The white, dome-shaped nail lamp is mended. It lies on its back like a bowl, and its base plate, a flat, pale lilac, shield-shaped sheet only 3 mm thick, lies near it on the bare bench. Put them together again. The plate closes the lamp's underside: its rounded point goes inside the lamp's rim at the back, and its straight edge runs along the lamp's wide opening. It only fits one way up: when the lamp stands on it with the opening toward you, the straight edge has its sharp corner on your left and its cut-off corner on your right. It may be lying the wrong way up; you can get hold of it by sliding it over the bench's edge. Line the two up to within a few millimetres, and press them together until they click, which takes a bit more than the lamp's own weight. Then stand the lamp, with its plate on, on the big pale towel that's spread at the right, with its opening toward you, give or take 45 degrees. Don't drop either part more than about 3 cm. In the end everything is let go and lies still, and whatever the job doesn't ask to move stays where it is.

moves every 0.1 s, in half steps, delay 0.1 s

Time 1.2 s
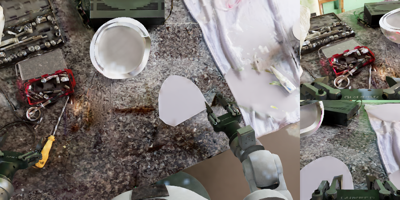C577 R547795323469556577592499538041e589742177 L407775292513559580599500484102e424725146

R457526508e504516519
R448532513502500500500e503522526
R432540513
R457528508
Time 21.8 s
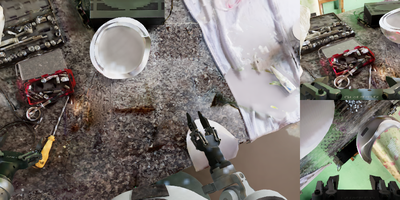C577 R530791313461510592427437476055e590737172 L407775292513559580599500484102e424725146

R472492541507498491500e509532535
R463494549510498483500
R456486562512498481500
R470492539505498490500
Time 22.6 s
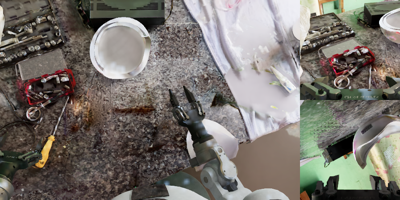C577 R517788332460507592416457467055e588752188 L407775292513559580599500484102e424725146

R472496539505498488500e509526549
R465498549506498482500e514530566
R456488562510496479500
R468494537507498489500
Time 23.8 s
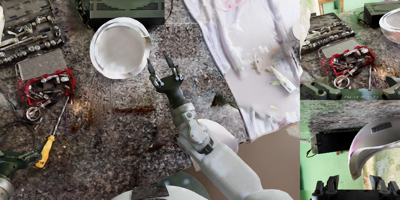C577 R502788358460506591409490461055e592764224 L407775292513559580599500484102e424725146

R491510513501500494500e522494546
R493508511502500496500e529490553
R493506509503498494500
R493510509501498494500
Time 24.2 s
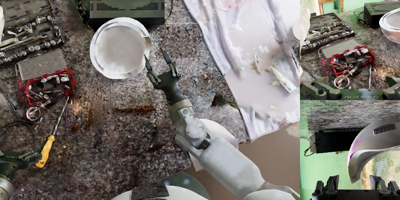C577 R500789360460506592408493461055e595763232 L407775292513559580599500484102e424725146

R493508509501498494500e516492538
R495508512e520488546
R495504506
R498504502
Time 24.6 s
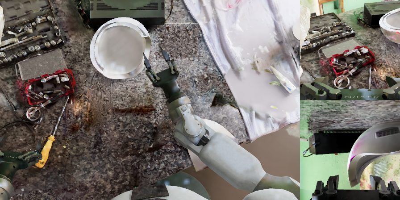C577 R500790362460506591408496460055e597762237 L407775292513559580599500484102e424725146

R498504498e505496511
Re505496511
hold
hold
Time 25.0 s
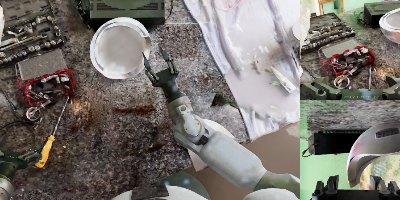C577 R499790362460506591409496460055e597762239 L407775292513559580599500484102e424725146

hold
R496502516500500498500
R491502533498502496500
R486502543
R484498539e495496556
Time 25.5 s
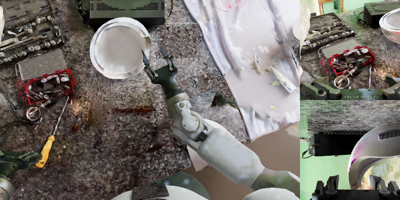C577 R498791367460508591408497460055e596762243 L407775292513559580599500484102e424725146

R487504533e502490557
R488500525
R492502519
R492502515
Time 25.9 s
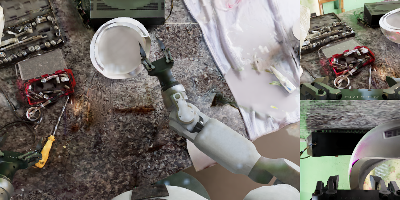C577 R496791372461508592408497461055e595761250 L407775292513559580599500484102e424725146

R493502513e501492530
R493504511e505490533
R493500511
R495502512
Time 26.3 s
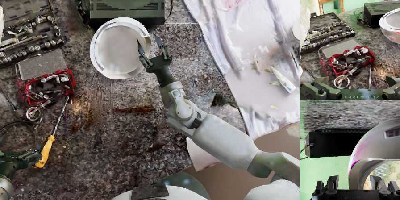C577 R494791375460508591408497460055e594761254 L407775292513559580599500484102e424725146

R495502512
R495500506
Re505494513
Re505494511
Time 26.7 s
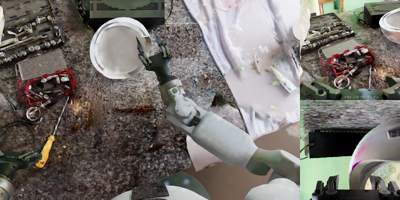C577 R494791376461508592408497461055e593761255 L407775292513559580599500484102e424725146

hold
hold
hold
R500498500500500498460
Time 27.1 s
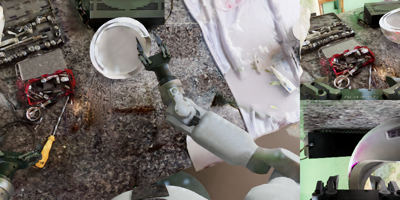C577 R494792376460508591408497460055e594760256 L407775292513559580599500484102e424725146

R500498502500500498460
R500496500500500500460
R500498500500500500474
R500490500498500504478
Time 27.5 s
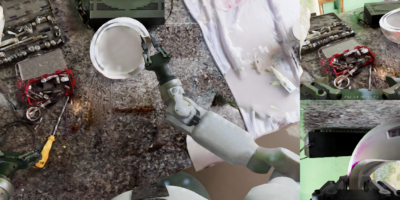C577 R494791376460508592408498461023e594760256 L407775292513559580599500484102e424725146

R500482500497500508478
R498464500494502518478
R498446502491504525490e510494501
R496436504491502527490e510496501
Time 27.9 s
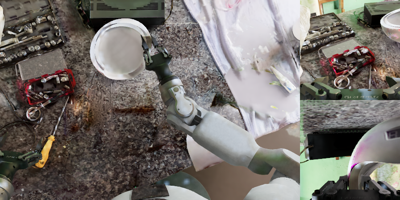C577 R494788376461511591408486463023e595760256 L407775292513559580599500484102e424725146

R496434504493502527490
R500456504496502518490
R498476502501500506490
R500488502
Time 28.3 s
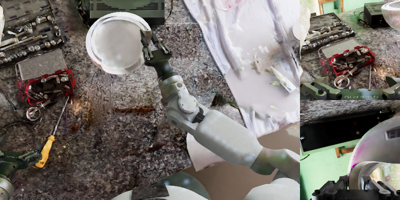C577 R494781376461510591410474464023e596759255 L407775292513559580599500484102e424725146

R500490502
R500490502
R500490502
R500492502
R498494500
R498496500
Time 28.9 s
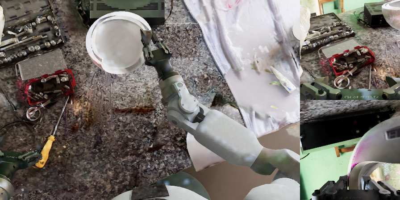C577 R494780376461509592410474464023e596759255 L407775292513559580599500484102e424725146

hold
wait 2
R500498500487504531490
R500500500474506560490
R500498500464508583490
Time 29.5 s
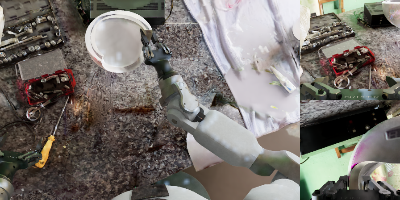C577 R494780376461509591415458467023e595760253 L407775292513559580599500484102e424725146

R502500500458510596490
R504496500458512600490
R504498500458512600490
R502500500456512600490
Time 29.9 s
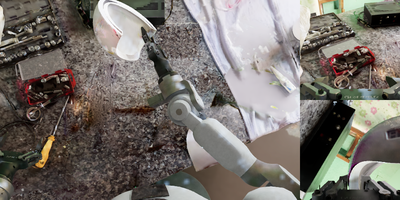C577 R494779377461509592463407494023e587766244 L407775292513559580599500484102e424725146

R500500500456510600490
R500498500463508587490
R502496500470508575490
R516500483479500548490e514496479
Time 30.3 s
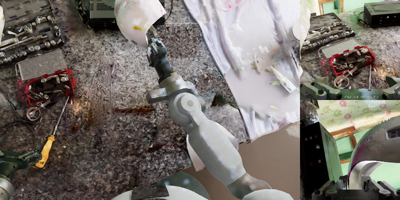C577 R496779377461510592535410525023e577770233 L407775292513559580599500484102e424725146

R531506467488490525490e562484484
R545508454490484515490
R545508448488482519490
R538504460490486515490
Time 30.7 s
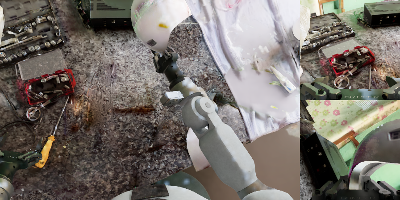C577 R503781370452512587548421538022e584767227 L407775292513559580599500484102e424725146

R540506460490488515490
R541504450488484519490
R543508454488486515490
R537508451486490515490
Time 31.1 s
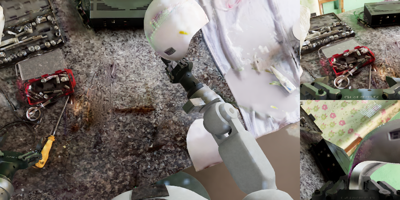C577 R512783362443514581552430549022e594762220 L407775292513559580599500484102e424725146

R528506438484492519490
R524508440486492517490
R516508437486496517490
R513506431484500519490
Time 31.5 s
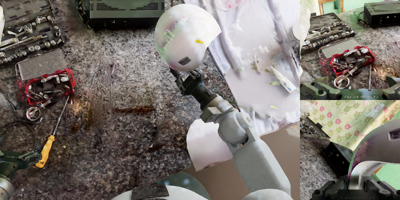C577 R518785351439515578559443558022e600757211 L407775292513559580599500484102e424725146

R507508424482498518490
R505508424482498518490
R507506426484502519490
R505506424482502520490
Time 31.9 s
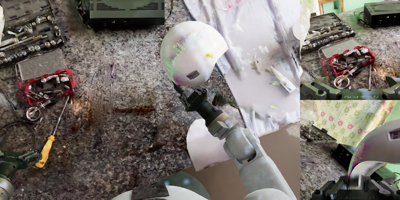C577 R520788336437518576566459564022e602751200 L407775292513559580599500484102e424725146

R505506424482502520490
R505506424482500518490
R503508424482500518490
R505506424484502519490e499458446
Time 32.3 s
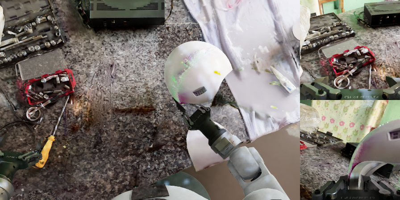C577 R522791322436520575571478567022e604743189 L407775292513559580599500484102e424725146

R505506424482504520490e497456445
R505508424482504520490
R505508424482502518490
R507508424482502518490
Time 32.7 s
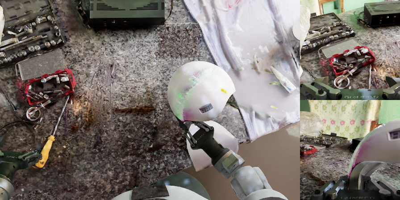C577 R523793307436522574575497566022e604734180 L407775292513559580599500484102e424725146

R507506428484502519490
R509510429484502517490
R513516427485504515490
R512518437489502513490e495464471
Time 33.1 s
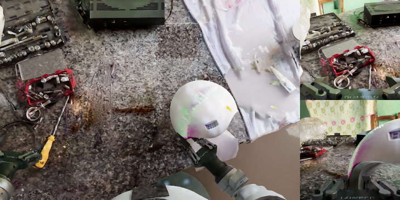C577 R525796293435523573576514563022e605726174 L407775292513559580599500484102e424725146

R511516445491502511490
R516514457493504507490
R514514461495502506490
R509510467495500506490
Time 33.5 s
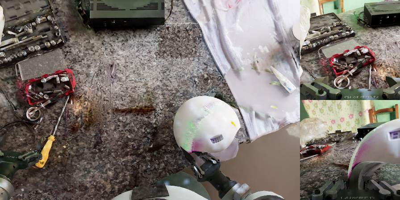C577 R528799284435523572576521561022e604721170 L407775292513559580599500484102e424725146

R506506478
R504504480500500504490e487496489
R504502484500500504490e483498486
R506504484498502504490
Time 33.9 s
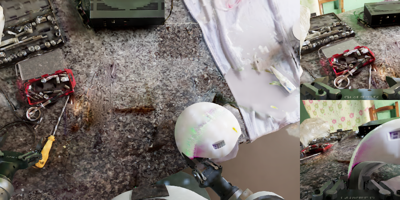C577 R529800281434523572575524561022e604719169 L407775292513559580599500484102e424725146

R505504486
R505502486500502504490
R505502486
R504502484e483498488
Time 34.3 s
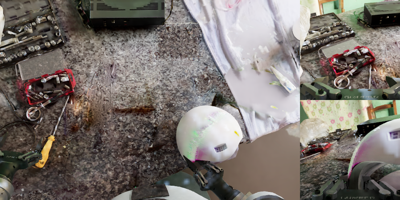C577 R530801279435523572576526560022e602718167 L407775292513559580599500484102e424725146

R501500488e485500488
R500500496
hold
hold
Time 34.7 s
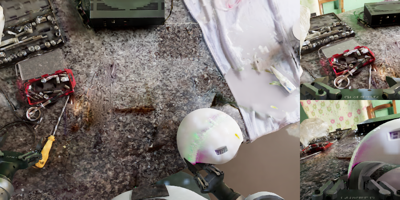C577 R530802277435523573576527559022e600718166 L407775292513559580599500484102e424725146

hold
hold
hold
hold
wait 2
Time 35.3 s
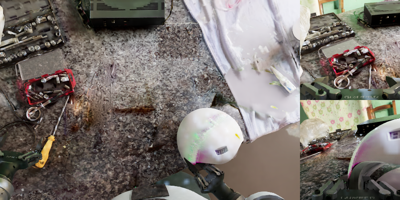C577 R530802277435523573576527559022e600719166 L407775292513559580599500484102e424725146

R500506500
R502514500502500498490
R502520498504500496490
R502522498
R502522500e471518491
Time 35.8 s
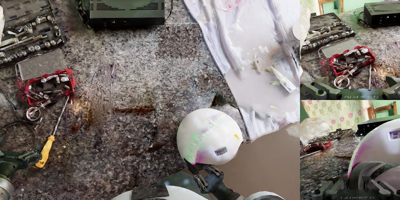C577 R530805277435522573576524560022e599721166 L407775292513559580599500484102e424725146

R502518500e469518491
R506516505
R506516503
R504514502496500502490
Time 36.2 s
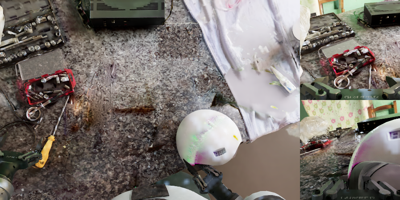C577 R530807277435521573576524561022e595723166 L407775292513559580599500484102e424725146

R504516500494500503490
R504516498494500501490e482508494
R502518496494500499490e477506490
R505518494494502499490
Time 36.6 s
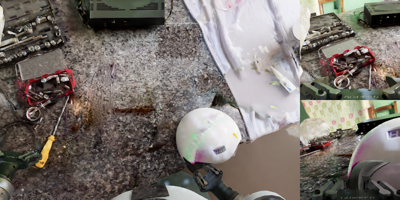C577 R530807278434520573575526561022e594725166 L407775292513559580599500484102e424725146

R505516494
R505516492
R505512494
R503502494498500498490
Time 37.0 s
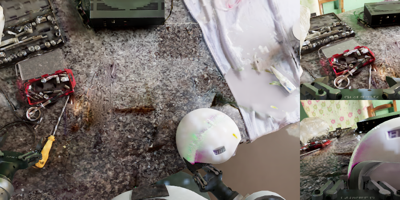C577 R530808278434521572575527560022e593725165 L407775292513559580599500484102e424725146

R503494494502500496490
R500478496
R500466498504500496490
R500446504
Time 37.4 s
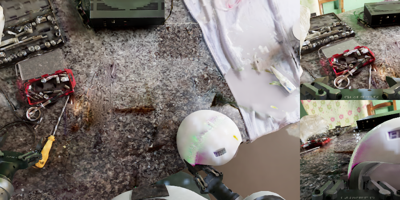C577 R531807276435523572576525560022e593722163 L407775292513559580599500484102e424725146

R499436506e496464480
R499454506e493476485
R499476506
R500490504
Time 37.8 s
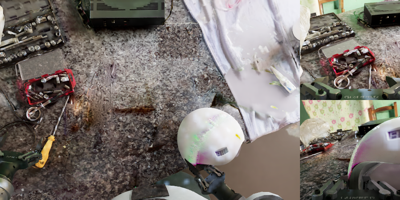C577 R531800277435523573576524560022e592718161 L407775292513559580599500484102e424725146

R498490504
R498490504
R500492504
R500496502
